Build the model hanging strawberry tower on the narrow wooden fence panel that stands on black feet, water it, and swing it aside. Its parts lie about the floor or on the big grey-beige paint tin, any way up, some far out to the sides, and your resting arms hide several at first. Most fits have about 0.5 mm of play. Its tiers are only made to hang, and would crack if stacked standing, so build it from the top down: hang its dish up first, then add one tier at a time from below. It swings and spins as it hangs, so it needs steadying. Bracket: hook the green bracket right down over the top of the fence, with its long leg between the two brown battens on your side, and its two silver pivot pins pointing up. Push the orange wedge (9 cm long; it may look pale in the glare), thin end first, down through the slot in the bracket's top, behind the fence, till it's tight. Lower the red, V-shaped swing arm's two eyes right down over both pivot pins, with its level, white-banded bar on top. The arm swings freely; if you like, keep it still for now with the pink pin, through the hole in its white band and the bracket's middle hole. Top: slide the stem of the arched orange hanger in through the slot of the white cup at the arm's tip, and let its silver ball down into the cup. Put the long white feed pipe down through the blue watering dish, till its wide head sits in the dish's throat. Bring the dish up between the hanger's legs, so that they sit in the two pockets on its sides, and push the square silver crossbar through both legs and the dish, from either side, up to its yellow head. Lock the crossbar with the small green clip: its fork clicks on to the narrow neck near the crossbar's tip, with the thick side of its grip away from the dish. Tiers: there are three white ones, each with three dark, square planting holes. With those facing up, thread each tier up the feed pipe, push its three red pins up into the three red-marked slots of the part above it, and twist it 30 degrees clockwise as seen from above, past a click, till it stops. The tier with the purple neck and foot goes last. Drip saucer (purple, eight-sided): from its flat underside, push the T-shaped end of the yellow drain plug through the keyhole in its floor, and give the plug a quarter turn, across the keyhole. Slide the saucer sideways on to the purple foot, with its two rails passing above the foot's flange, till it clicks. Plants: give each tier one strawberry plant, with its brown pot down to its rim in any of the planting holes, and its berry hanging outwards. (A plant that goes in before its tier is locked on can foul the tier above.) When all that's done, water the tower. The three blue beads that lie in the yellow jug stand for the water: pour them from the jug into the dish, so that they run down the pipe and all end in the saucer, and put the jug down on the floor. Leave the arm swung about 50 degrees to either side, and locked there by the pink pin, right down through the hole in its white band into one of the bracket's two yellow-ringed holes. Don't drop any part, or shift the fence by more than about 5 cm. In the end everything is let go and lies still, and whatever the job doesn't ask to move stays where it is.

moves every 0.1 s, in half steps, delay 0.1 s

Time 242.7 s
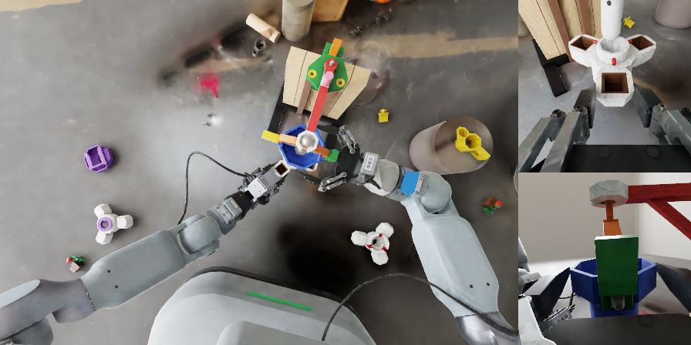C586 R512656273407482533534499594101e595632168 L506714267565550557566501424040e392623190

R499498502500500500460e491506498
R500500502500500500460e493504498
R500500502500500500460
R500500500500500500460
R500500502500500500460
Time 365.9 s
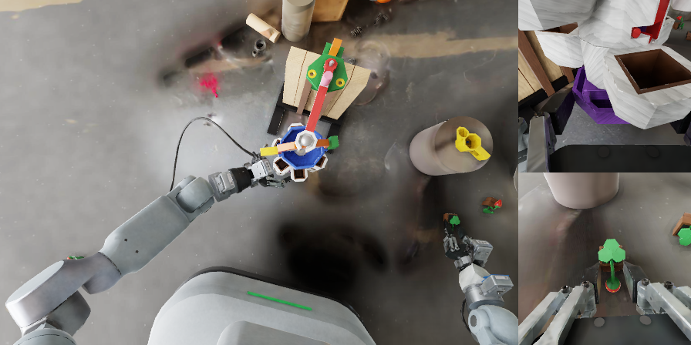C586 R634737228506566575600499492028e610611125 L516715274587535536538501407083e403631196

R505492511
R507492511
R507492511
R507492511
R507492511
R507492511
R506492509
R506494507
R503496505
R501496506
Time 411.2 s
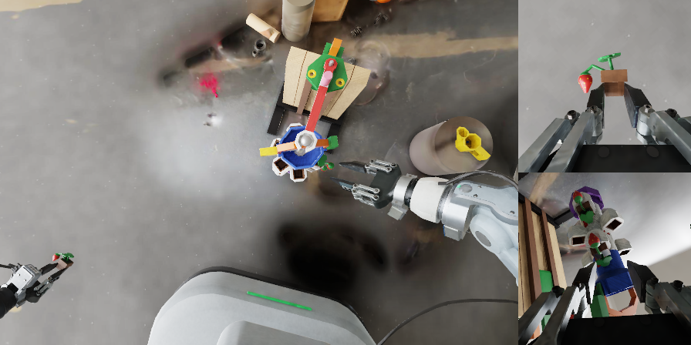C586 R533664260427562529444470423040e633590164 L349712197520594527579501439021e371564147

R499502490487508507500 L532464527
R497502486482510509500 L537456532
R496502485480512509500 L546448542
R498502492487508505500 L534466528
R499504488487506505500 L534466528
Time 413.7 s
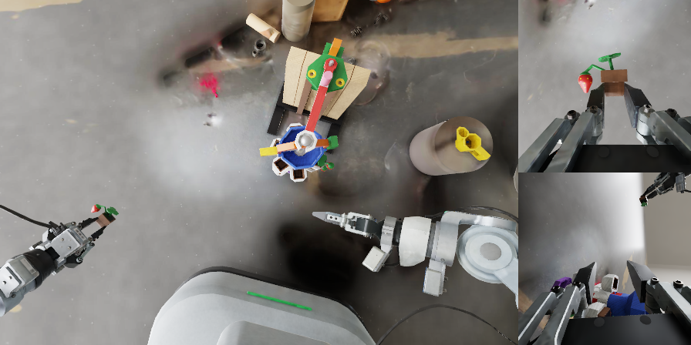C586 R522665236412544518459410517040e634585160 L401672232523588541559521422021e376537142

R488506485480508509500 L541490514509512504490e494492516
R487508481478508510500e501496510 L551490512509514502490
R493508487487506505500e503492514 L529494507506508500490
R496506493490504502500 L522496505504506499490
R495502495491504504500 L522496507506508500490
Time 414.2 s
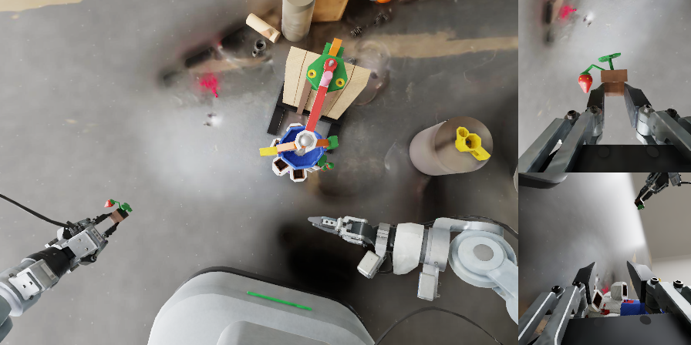C586 R520666232410541517467412534040e634585161 L410670235525586545551528419021e375536144

R494504493491504504500 L527496508506508500490
R494506493491502504500 L522496507504506501490
R496506493491502504500 L518496508504506501490
R497504495492502502500 L516496506504506501490
R494506493492502502500e503494512 L516496506504506501490
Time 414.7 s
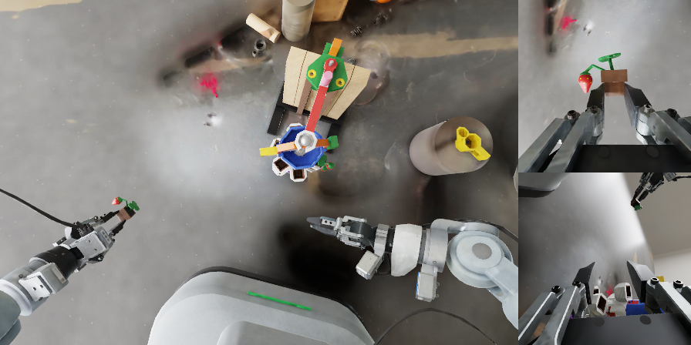C586 R519667232409539517471414541040e634585162 L414669237526584547546532417021e374537145

R494504491493504504500e502494514 L518496506504504501490
R495502497 L514498505
L507498502e496496509
Le496496509
hold
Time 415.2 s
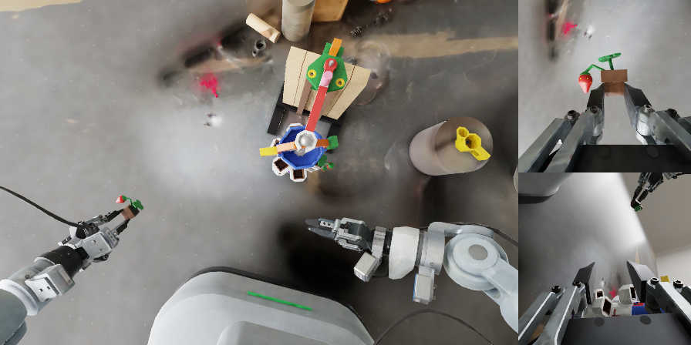C586 R518667231409538517473415545040e634585163 L417669238526584548544534417021e374537146

hold
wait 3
R492504494485506506500 L529498507509512502490
R484508487472512513500 L557496514516522506490
R482516480467512515500 L576498514518526506490
R482520478464512513500 L578498513518526506490
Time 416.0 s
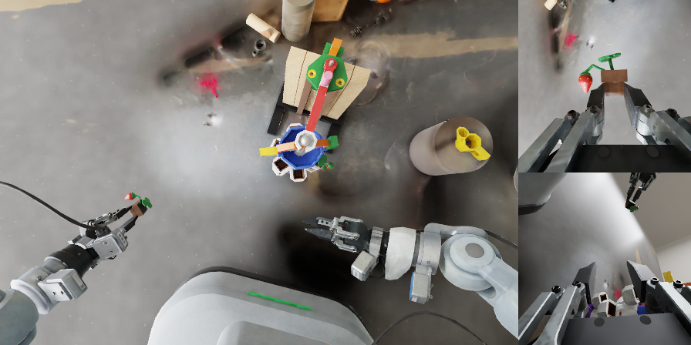C586 R516668230408534519482420557040e634586164 L424668240529580552533542416021e371538151

R481518484465512515500 L575502510518526506490e473518563
R481518484467512515500 L574504508518526506490e470522576
R484520487467514515500 L572510500518526506490
R482520488465514515500 L572512500518526508490
R481520490465512515500 L570516501518528508490
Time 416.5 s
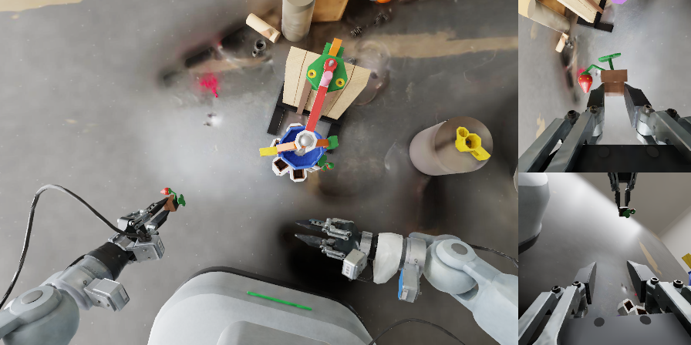C586 R512671228406527521501441580040e632591166 L442668243537572558510559420021e365545168

R482520492467512515500 L570516501520528507490
R483520496467514515500 L566522500521528509490e493548642
R482520494467514517500 L567524495519530510490e509550671
R483520496467512517500 L566526493519530510490
R483520496465512515500 L563530490519530510490
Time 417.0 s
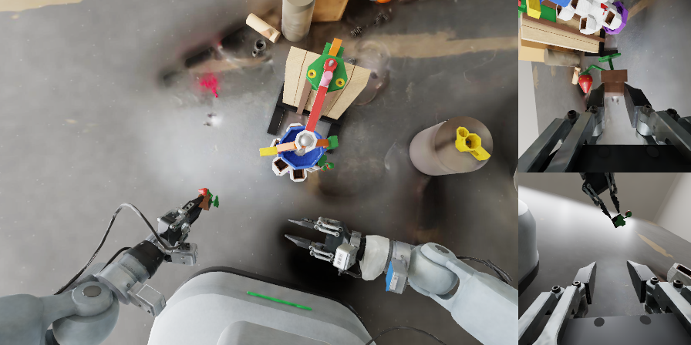C586 R507675228406520526519469593040e629597169 L461671244548563561487574434021e364557201

R484518500467514517500 L563534488521532511490
R482518501467512517500 L561534488521532511490
R482518501469512516500 L557532489521530509490
R484512502472510513500e483530484 L546526494518526508490
R488510495480506509500e485526475 L530522496514518507490e501534489
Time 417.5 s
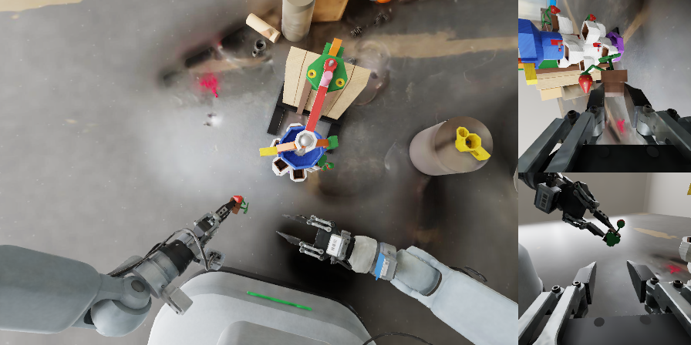C586 R503679230406514532533501595040e625603171 L478678242559556558466582455021e377572232

R489508505481510513500 L522518498517520508490e474528449
R488508509477510514500 L513518501518518508490
R488508501480508511500 L511516503514516507490
R490508502480508511500e486522479 L501512504507508504490
R487508499477508514500e483526473 L497504505
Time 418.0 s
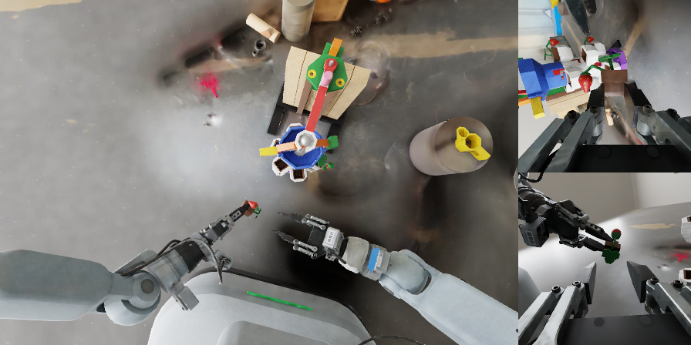C586 R500680231408511537539522589040e622608168 L484681240566552554455585472021e376578228

R489506505479508514500 L497502503e489502480
R489504507481508513500 L497502503e488502476
R489504507481508513500 L495504503
R489506505479508514500e481522476 L497502503
R494504501487504507500e488516476 L496504501
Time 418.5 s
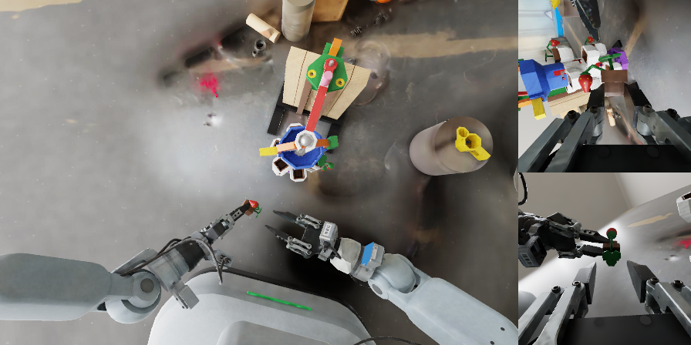C586 R497681233410507542541544580040e619613165 L484681241566552554455585473021e374579225

L496502501
L496502501
L497502503
L497502503
L497502503
L497502503
L497502503
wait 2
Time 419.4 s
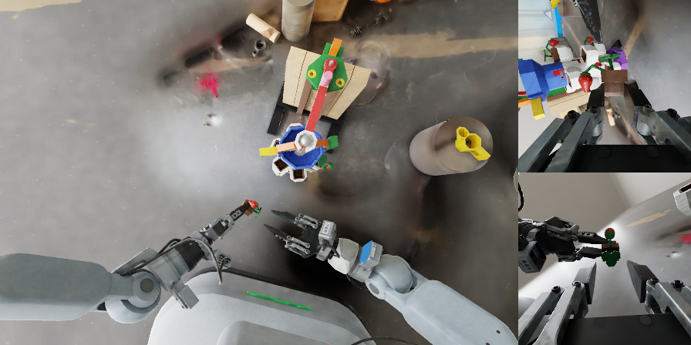C586 R496682233410507543541548578040e617615163 L484682241566552554455585473021e374579225

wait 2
R482502509
R467502517500500498500
R464500520499498496500
R471498518
R475496515e483518498
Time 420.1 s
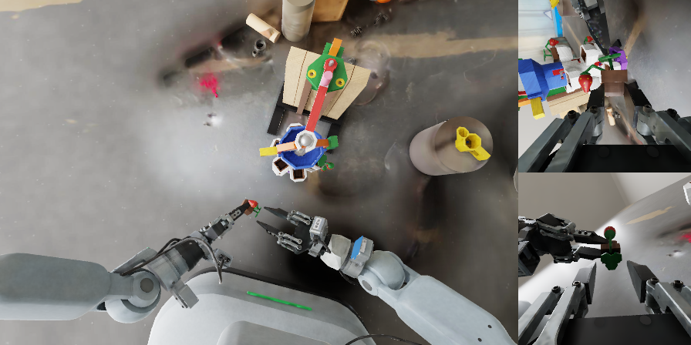C586 R491683236410509542541547578040e615617164 L484682241566552554455585473021e374579225

R480498509e483518492
R486500510
R487502507
R485504508
R486504510
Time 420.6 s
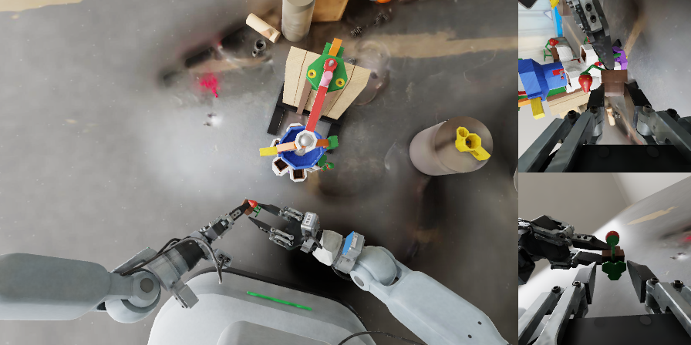C586 R487682237410508542541547578040e612620164 L484682241566552554455585473021e374579225

R491502506
R495500505
R497500505
R497500505502500500460
R497500505502500500460
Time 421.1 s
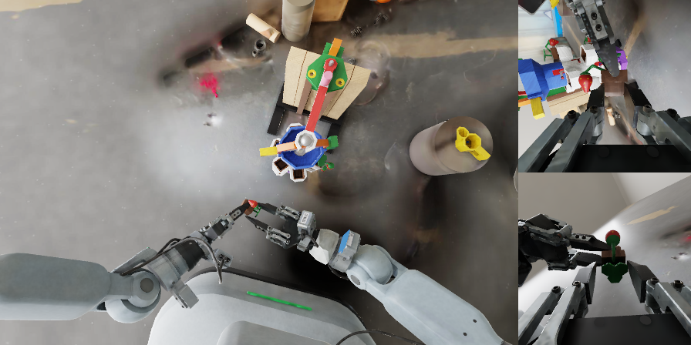C586 R485683238410509542541547578034e611621165 L484682241566552554455585473021e374579225

R497498503500500502471
R497498503500500502473
R499498502500500500473
R499498502500500500473
R499498502
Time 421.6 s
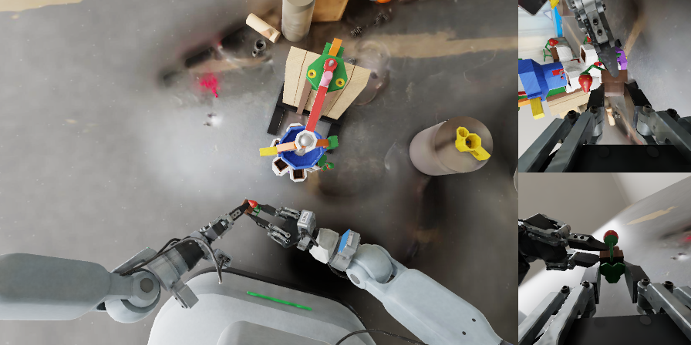C586 R485683239410509542541547578028e611621165 L484682241566552554455585473021e374579225

R499498502
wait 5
L500500498498500500515
L500500498498500500515
L501500498500500500513
L501500498500500500505
hold
hold
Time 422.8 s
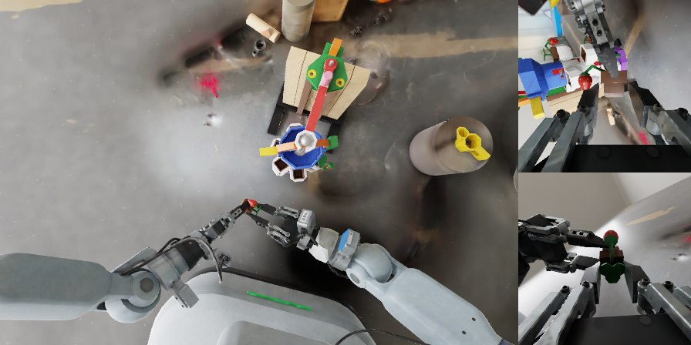C586 R485683239410508542541547578028e611621165 L483682241566552554455585473035e374578225

hold
L486490485
L471478474
R506498499510490491490 L463472468
R514496497518480481490 L467470469
R521492503523476478490 L481482484492494494530e480474462
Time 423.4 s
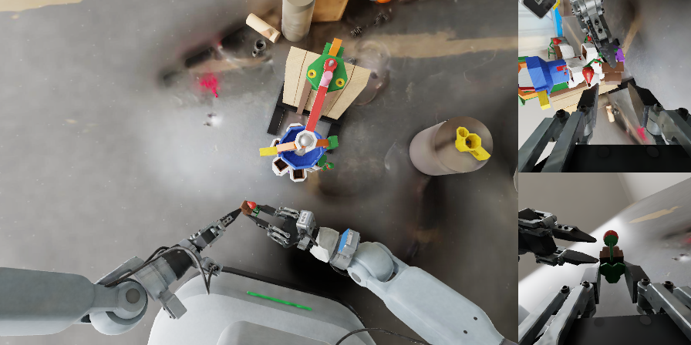C586 R486683238408511538539542582028e612620167 L478678237566552554454585473035e371573220

R519488501523476478490 L493494498484488487530e487488474
R518490497521476478490 L500500508481486484522
R518488497523476478490 L500502508481486484507
R516488500523476478490 L499504513482488486500
R516488500522474480490 L499508513482488486500
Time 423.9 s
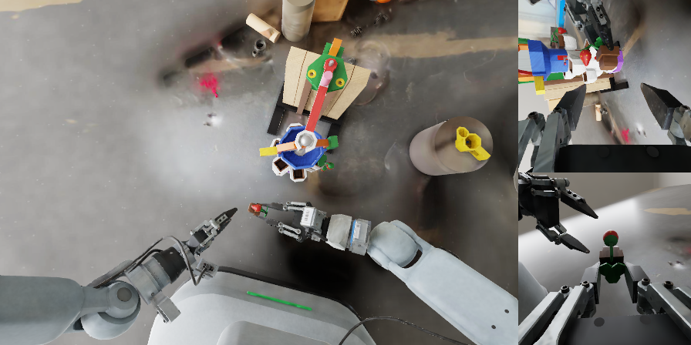C586 R491682238405524521526517595028e618612173 L476677236566553553468584456065e368570216

R518488499522474480490 L502508516484486486500
R519490501523476478490 L504508515484486486500
R518488499523476478490e514478513 L505510513482488486500
R516486498523476478490e512480514 L504510517482488486500
R517486504523476478490 L507510519481488484500
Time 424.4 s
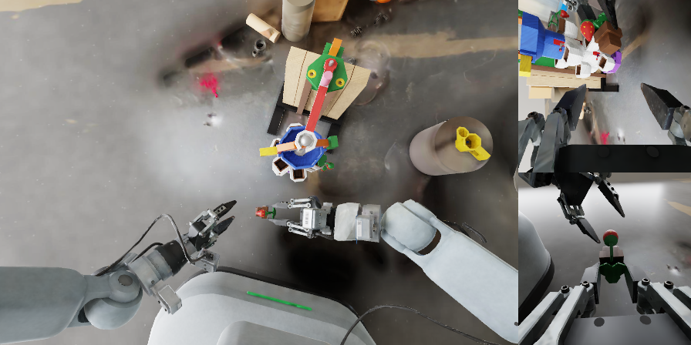C586 R495680237409541506504494600028e622606179 L477679239567553552485578439066e369571216

R518486506524476479490 L509510520483486484500
R517488504522476480490 L509512520484486486500
R519492501521476478490 L511514518482488486500
R517490504523476478490 L509514520482488486500
R517490504523476478490 L512514522484488486500
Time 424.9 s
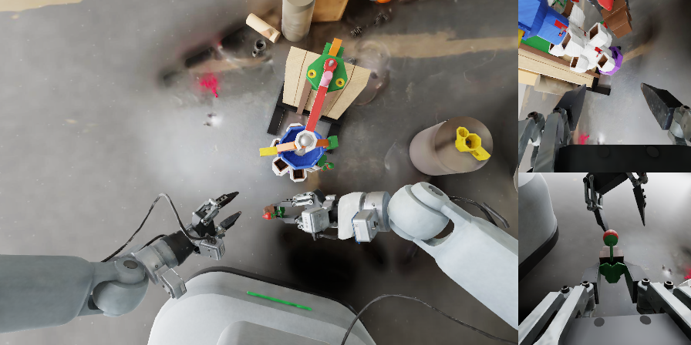C586 R500678238419558497479476595028e624600184 L480682243568553551504567426066e370574218

R516490504521474478490 L514512521484488486500
R516490506521474478490 L512514522482486486500e504518501
R514490507524476479490 L514514521482486486500e504518501
R514492507524476479490 L514514521482486486500
R512494505521474478490 L515514519482488486500
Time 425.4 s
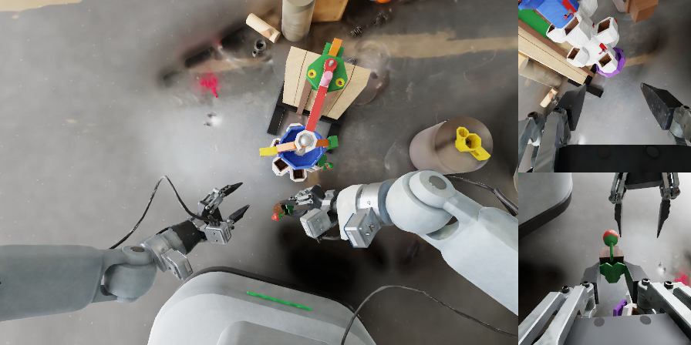C586 R506677239433574494453465581028e624595191 L483685248568552551522552417066e372578220

R513494509521474478490 L515514519484488486500
R513494509523476478490 L515514519484488486500
R513496509523476478490 L515516519482488486500
R510496508522474480490 L515514519481486484500
R511496512522474480490e488496526 L515512519481486484500
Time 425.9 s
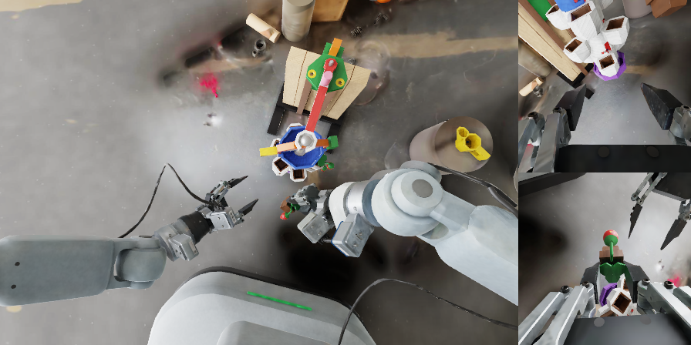C586 R510677242451587497430463560028e623592199 L487688253570551550538533414066e374582223

R511498512521474478490e486498526 L514514515482488486500
R507496511522476480490 L515512517484488486500
R507498513524476479490 L516512514482486486500
R509500512521474478490 L514514515482486486500
R507500511521474478490 L516510513482488486500
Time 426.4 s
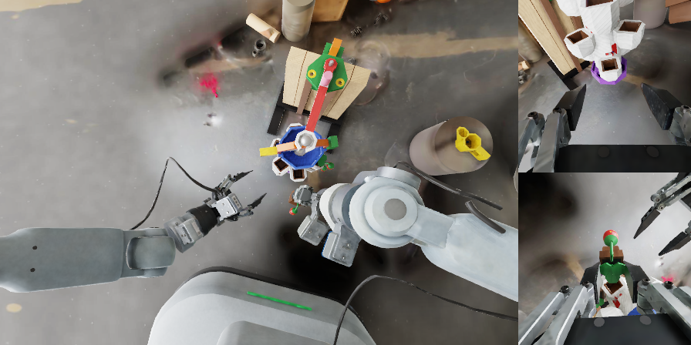C586 R514677246470595507412469536028e619590207 L491691256570551550551512415066e377586225

R506502515523476478490 L512512514482488486500
R505504511521476478490 L507506511492492492500
R503502512519474479490 L501504506
R501500506511484487490
R500502506512486489490
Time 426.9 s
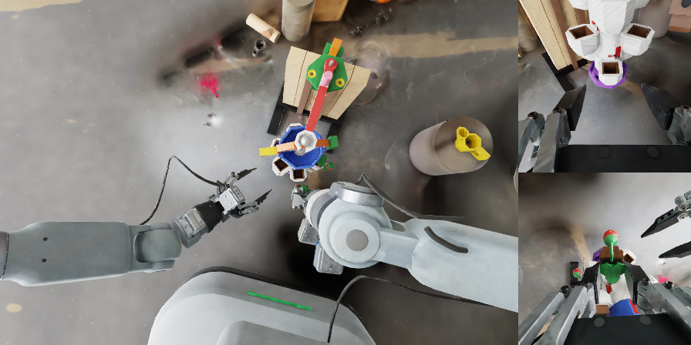C586 R516678249485597520402483511028e613588216 L494693258571550550557500418066e379589226

R503504512516482483490e478478535
R499502504513484486490e478474537
R502502510515484486490
R503504514518480483490
R497504505513484486490
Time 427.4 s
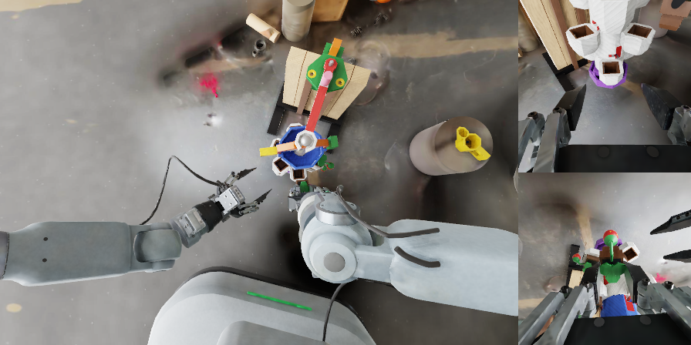C586 R517679252493595530400494498028e609585222 L494693258571550550558501418066e379589226

R498502499505494495490e483480523
Re493480514
hold
hold
hold
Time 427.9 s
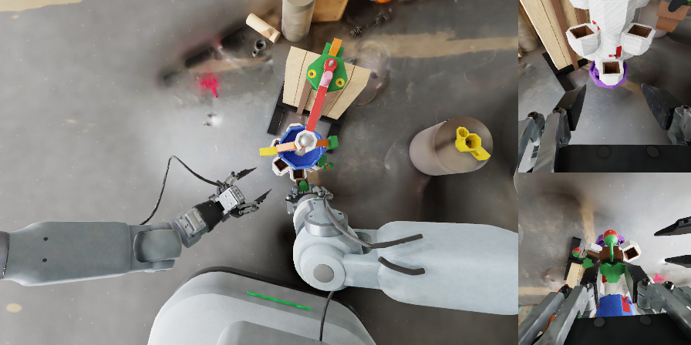C586 R517679253497594535400500491028e605583226 L494693258571550550558501418066e379590226

hold
L518512512500496502500
L533524523500492502500
L529516515
L518518514
L517520518
L521518519
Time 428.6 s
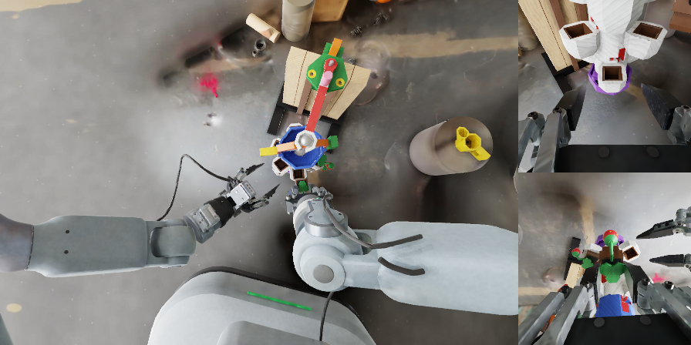C586 R516679253496594535400500491028e605583226 L500697262569550553560501420066e384595229

L517514516
L514512513
L511510512
L509510510
L509508510
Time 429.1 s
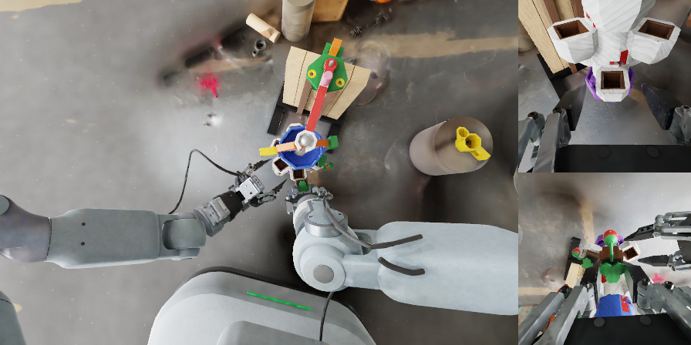C586 R516679253496594535400500491028e605583226 L504700265569550553560501420066e387599231

L509508510
L506506509
L504504507
L503502505
L503502503500500502460
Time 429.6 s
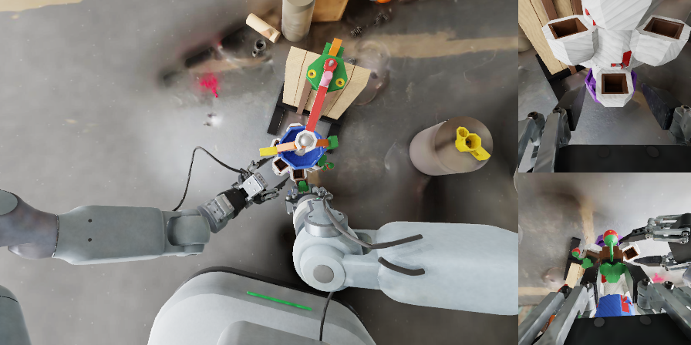C586 R516679253496594535400500491028e605583226 L505702267569550553561501420066e389600232

L500500502500500502460
L500500500500500500460
L500498500500500500461
L500498500500500500461
L500498500500500500461
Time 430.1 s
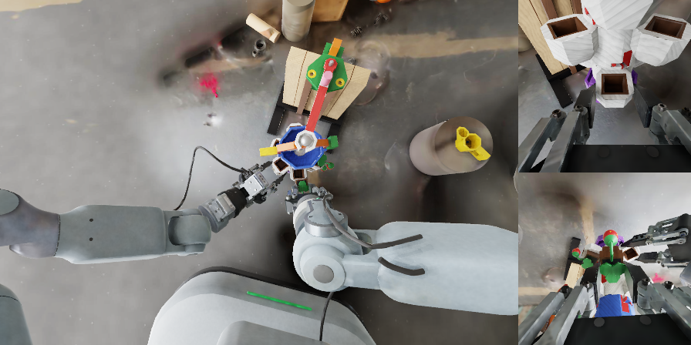C586 R516679253496594535400500491028e605583226 L505702267568551553561502420040e389601232

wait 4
R498502509
R497504519500496500490
R499504527
R501504529502498501490e497478511
R499504527502496501490e497476511
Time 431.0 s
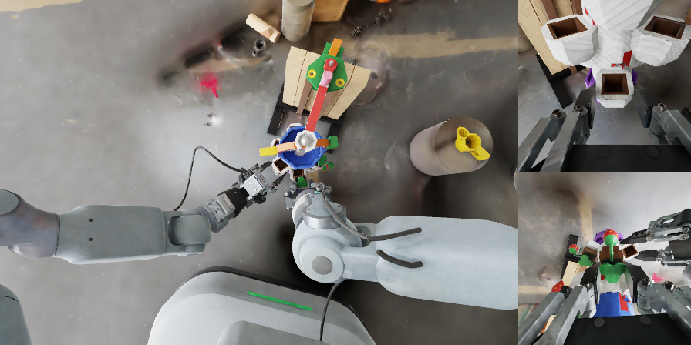C586 R515680256495593535401499488028e605582227 L505702267568551553561502420040e389600232

R505506526
R503510518
R502512508
R502516501
R502518500
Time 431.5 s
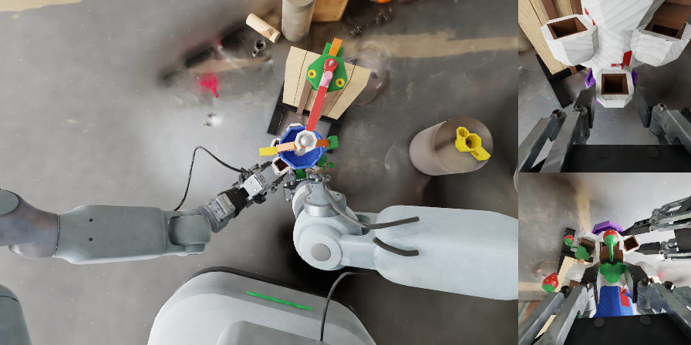C586 R515681260494593536401499487028e604579228 L505702267568551553561502420040e389600232

R502518500
R502516500
R502518500
R501520498
R503518495 L503500497
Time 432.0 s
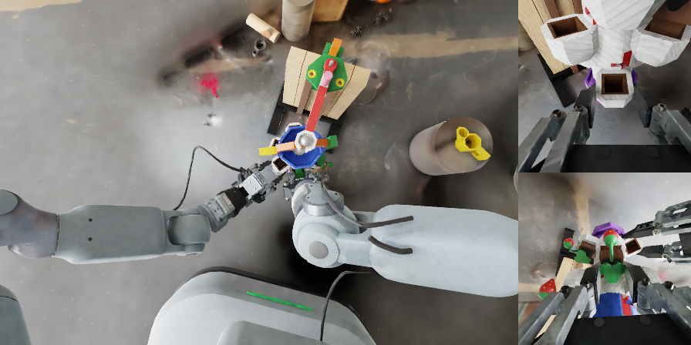C586 R515683261494593537401499487028e603581228 L505702267568551553561502421040e389600232

R504516493e499496502 L507500494
R506516492e499496502 L507500494
R506514492 L507500494
R504510493 L505500495
R502508493 L503500495
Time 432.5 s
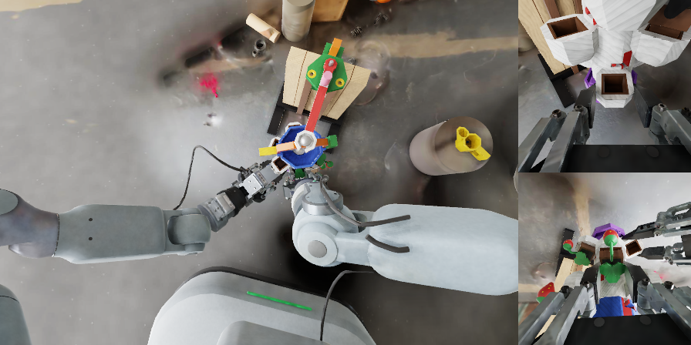C586 R515685261494593537401499487028e602580229 L505702268568551553561502421040e389600232

R501506496
R501504498
hold
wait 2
R500502498500500500514
R500502498500500500514
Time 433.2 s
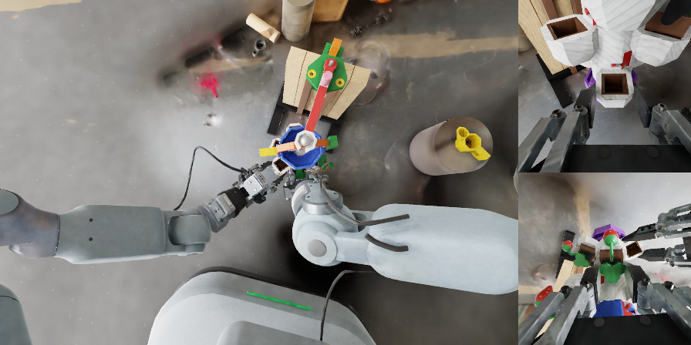C586 R515686260494593536401499487028e602581229 L505702267568551553561502420040e389600232

R500500500500500500512
hold
R501498504
R501498504
R501498504
R502472493
R504446484
